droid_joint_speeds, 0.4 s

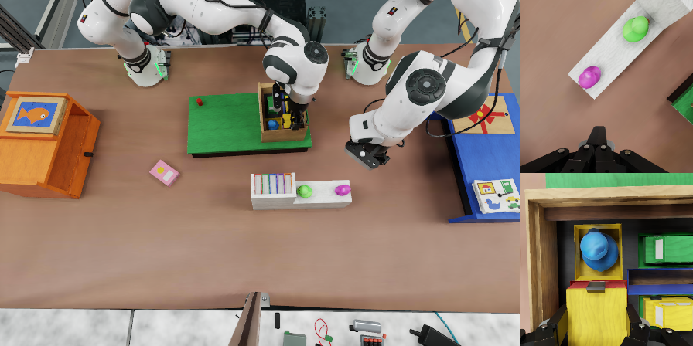R joints 62 48 2 -63 -5 107 153, 337 139 149, 1 -10 -100, -100 -6 0, 62. L joints 46 15 -72 -108 16 112 12, 548 331 293, 0 0 -100, -70 -71 0, 0. Camera 853 32 1049, -32 -1 -95, 0 100 -1

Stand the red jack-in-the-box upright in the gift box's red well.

[0.00, -0.01, -0.01, -0.02, 0.00, 0.01, 0.00, 0.13, 0.00, 0.00, 0.00, 0.00, 0.00, 0.00, 0.00, 1.00]
